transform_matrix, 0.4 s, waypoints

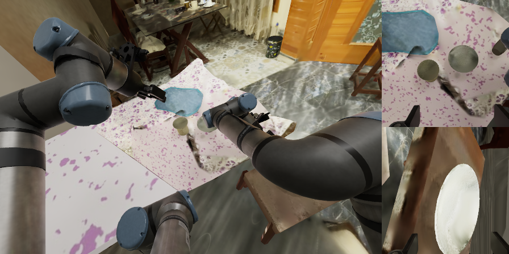R 523 -73 81, -32 -75 -58, -20 -54 82, 87. L 378 366 459, 49 0 -87, 1 -100 0, 87. Camera 70 2 785, 51 41 -75, 41 -89 -20
right matrix: 0.926 -0.203 -0.319 0.523 -0.377 -0.541 -0.751 -0.073 -0.020 0.816 -0.578 0.081; gripper: 0.087
left matrix: 0.871 0.007 0.491 0.378 0.007 -1.000 0.002 0.366 0.491 0.002 -0.871 0.459; gripper: 0.087

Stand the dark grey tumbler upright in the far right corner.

right matrix: 0.776 -0.408 -0.481 0.608 -0.600 -0.710 -0.367 -0.014 -0.192 0.574 -0.796 0.074
